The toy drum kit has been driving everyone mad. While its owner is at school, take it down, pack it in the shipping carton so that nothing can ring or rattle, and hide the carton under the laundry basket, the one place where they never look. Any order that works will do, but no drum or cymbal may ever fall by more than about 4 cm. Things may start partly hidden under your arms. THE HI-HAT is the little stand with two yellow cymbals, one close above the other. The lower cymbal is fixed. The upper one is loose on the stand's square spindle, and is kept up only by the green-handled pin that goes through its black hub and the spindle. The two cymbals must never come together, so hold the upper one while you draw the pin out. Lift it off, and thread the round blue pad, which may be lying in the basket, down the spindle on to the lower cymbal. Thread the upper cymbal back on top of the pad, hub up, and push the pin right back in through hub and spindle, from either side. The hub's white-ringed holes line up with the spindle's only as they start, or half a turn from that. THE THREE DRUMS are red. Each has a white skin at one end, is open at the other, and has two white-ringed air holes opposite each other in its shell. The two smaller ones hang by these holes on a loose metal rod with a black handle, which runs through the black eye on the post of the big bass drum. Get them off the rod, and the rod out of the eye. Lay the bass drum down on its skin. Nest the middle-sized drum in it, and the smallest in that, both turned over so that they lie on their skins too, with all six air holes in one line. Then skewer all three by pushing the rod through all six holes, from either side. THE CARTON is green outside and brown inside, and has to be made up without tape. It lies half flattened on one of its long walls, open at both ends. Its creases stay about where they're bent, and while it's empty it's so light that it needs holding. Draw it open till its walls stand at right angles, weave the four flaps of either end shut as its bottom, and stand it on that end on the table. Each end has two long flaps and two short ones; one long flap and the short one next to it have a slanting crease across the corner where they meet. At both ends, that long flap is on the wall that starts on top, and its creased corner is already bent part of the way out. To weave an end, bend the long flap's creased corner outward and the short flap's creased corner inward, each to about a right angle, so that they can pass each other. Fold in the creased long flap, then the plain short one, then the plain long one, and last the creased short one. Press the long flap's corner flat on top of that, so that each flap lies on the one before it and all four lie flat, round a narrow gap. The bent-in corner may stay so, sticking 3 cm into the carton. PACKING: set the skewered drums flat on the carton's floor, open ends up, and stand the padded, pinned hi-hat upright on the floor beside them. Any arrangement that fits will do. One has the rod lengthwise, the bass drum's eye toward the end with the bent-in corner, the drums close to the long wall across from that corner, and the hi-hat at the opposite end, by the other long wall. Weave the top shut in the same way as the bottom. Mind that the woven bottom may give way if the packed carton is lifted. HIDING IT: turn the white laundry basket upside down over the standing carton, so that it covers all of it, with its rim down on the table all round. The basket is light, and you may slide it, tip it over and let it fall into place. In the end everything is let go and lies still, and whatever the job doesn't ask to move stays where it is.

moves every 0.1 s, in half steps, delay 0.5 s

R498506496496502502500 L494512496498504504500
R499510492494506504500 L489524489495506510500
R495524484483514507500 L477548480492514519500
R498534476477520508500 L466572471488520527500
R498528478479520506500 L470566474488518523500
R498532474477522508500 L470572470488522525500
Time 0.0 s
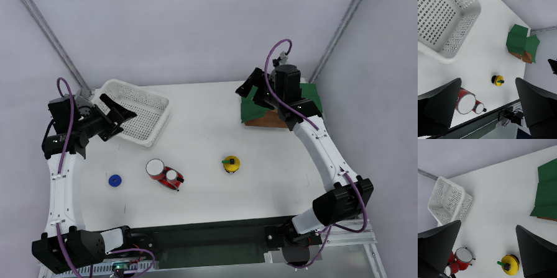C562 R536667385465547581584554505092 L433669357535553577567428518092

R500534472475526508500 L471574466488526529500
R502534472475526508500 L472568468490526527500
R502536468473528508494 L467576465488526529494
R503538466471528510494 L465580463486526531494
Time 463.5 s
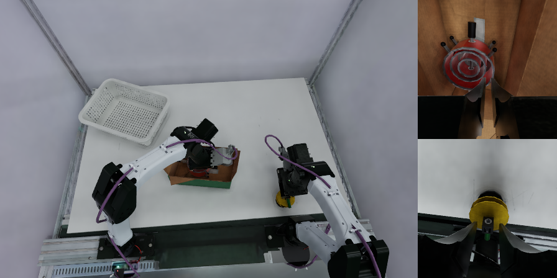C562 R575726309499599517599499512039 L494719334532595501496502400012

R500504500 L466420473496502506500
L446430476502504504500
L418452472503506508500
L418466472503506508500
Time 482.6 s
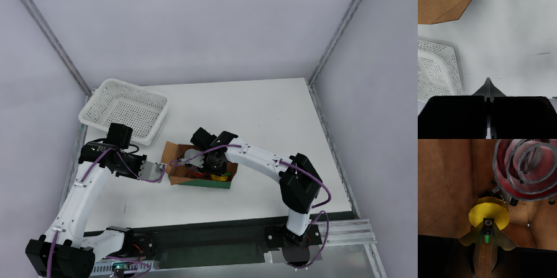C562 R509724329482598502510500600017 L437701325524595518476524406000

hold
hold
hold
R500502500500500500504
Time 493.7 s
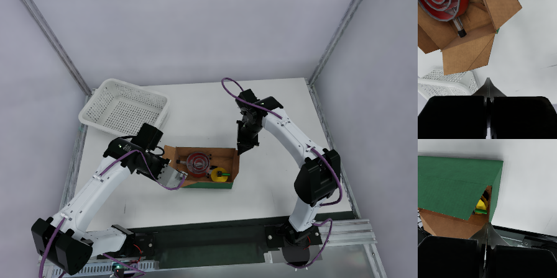C562 R530707345479598503597522489003 L455702326527596512455524414000

R504504496
R504504496
R504504496
R504504498
R504504498 L505504482500496500500
R502504498 L511506467500492498500
R502504498 L513528461500488498500
R502504498 L507550460500486498500
R504504500 L500554480498486500500
R502504500 L500544502500490500500
R502504498 L504524524502492498500
R502504498 L506518533
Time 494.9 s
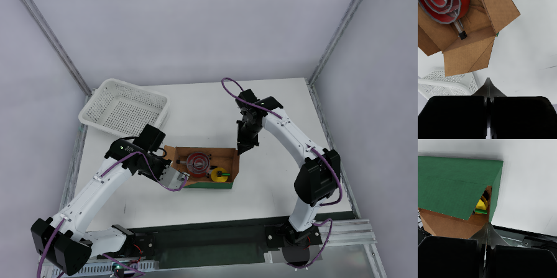C562 R530707345479598503597522489003 L457701324527596513455524414000

R502504498 L508518531
R502504498 L516508531
R502504498 L522492532
R502504498 L528486530506498496500
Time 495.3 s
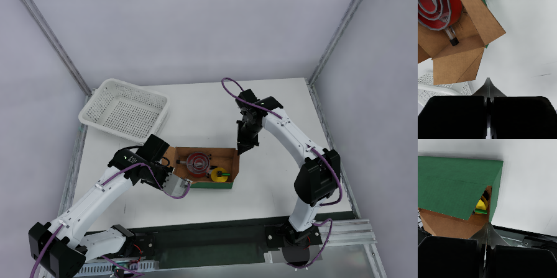C562 R530707345479598503597522489003 L458706320526595514459524412000

R502504498 L522488526506498498500
L523490520
R502504498 L519492517
L519492517
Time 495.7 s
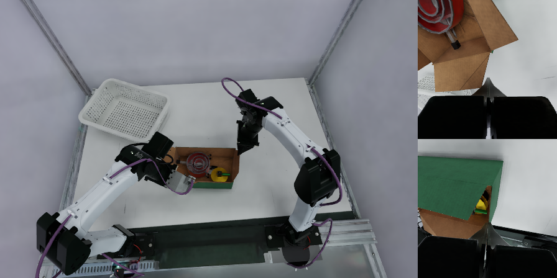C562 R530707345479598503597522489003 L460709323525596512459521411000

R502502498 L519492515
L519494515
L519494513
L513496511
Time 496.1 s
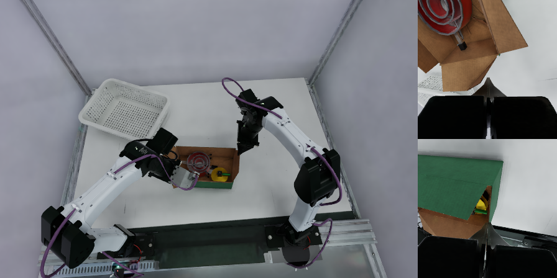C562 R530708345479598503597522488003 L463708325525596512460522411000

L509498509
L506498506
L504498506
L504498506
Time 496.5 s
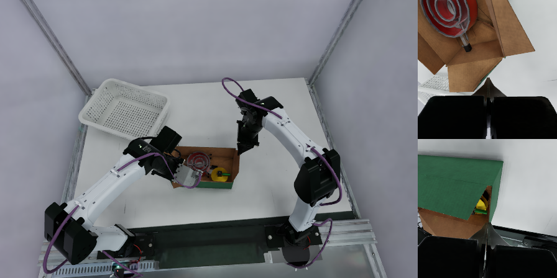C562 R530708345479598503597522488003 L465707327525596513460523411000

L504500506
L504500506
L504500506
L504500506
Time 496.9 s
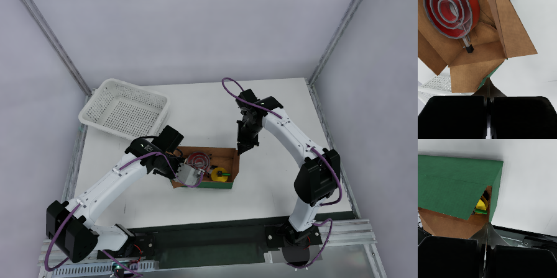C562 R530708345479598503597522488003 L466706327525596513460523411000

L504500506
L504500506
L504500506
L502500506
L502500504
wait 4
L502496498500494494500
L506494496501486490500
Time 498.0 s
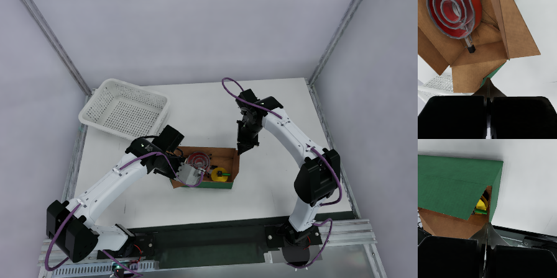C562 R530708345479598503597522488003 L467706328525596514461524411000

L511486491503472482500
L515480485506462474500
L518476479506456470500
L516478475504450468500
L514482475502448468500
L512488475502448470500
L508502450502458476500
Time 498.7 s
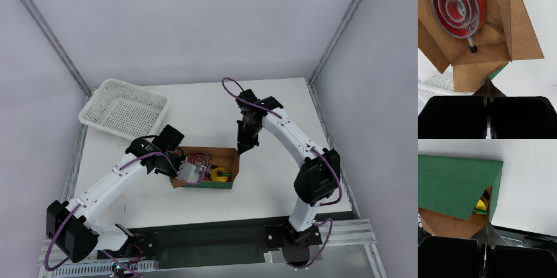C562 R530708345479598503597522488003 L468705329528594518468526409000

L507512430501466482500
L500516442501478488500
L497516458498482494500
L494518477500484496500
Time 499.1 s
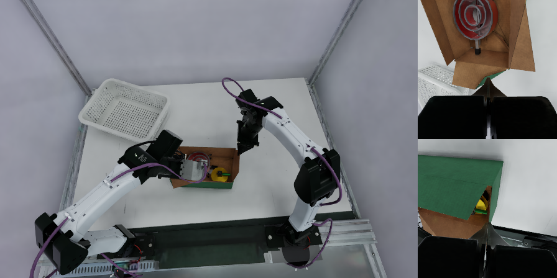C562 R530708345479598503597522488003 L472701326537589528492533406000

L498532480500488500500
L502538476500494500500
L504540480
L505536486502494498500
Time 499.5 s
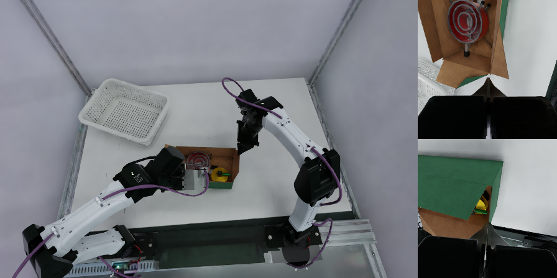C562 R530708345479598503597522488003 L475701316541585533505534406000

L503528490502494496500
L504524494502494496500
L504522496
L504526494
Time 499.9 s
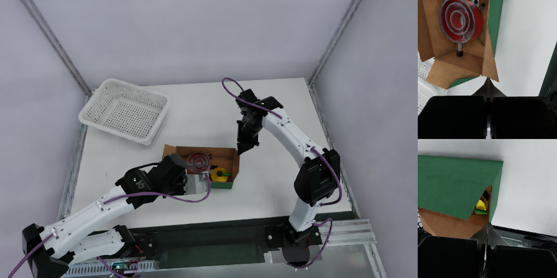C562 R530708345479598503597522489003 L475705313539585534508533406000

L504528494
L504530494
L506530496
L504528498
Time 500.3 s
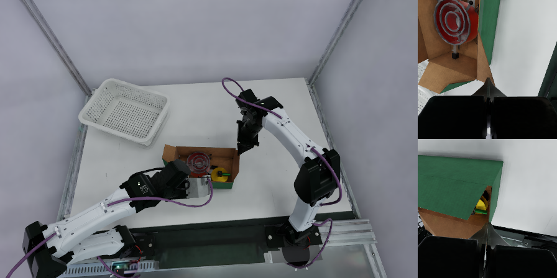C562 R530708345479598503597522489003 L476708312539585536510534407000

L502526498
L500522496
L498518496
L498518496
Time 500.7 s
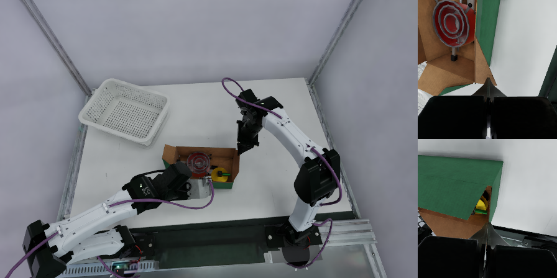C562 R530708345479598503597522489003 L477710312539584536511535407000

L496518496
L496518496
L496518496
L496518496
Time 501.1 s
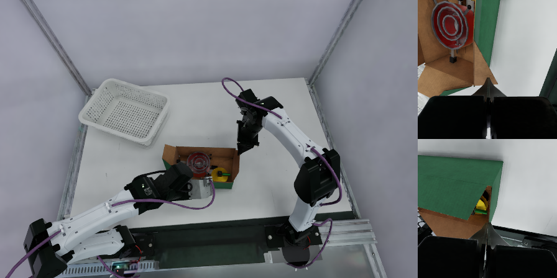C562 R530708345479598503597522489003 L478711312540584537511535407000

L496518496
L496516496
L496510496
L498504496
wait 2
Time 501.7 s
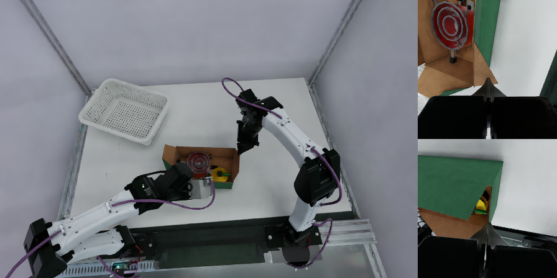C562 R530708345479598503597522489003 L478712312540584537512535407000

L505486484
L510472471
L537462465
L556450472
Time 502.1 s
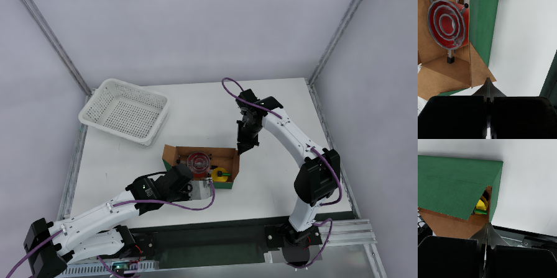C562 R530708345479598503597522489003 L478713312539584536512535407000

L569444485502492498500
L575456496502490500500
L572468502502490500500
L578472508502490500500
L555476510502492500500
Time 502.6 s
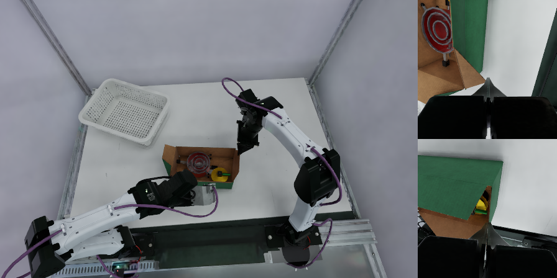C562 R530708345479598503597522489003 L482712306540585534508533406000

L553482516504492498500
L550488522504494498500
L543486537504496498500
L534482551504496496500
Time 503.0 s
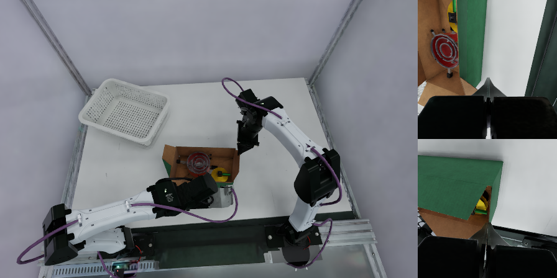C562 R530708345479598503597522489003 L495708304540585534509533406000

L521474568506498494500
L516466581507498492500
L517468592506502494500
L519474590504504494500
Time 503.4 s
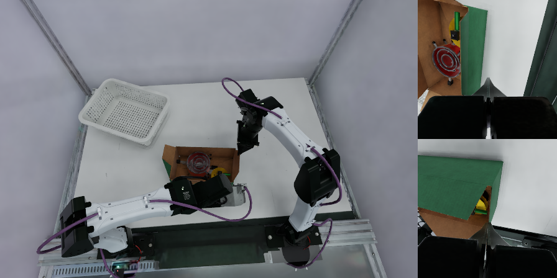C562 R530708345479598503597522489003 L503709305538586534510532406000

L520486586504506496500
L518494580506506496500
L515490565506506494500
L516496553508506495500
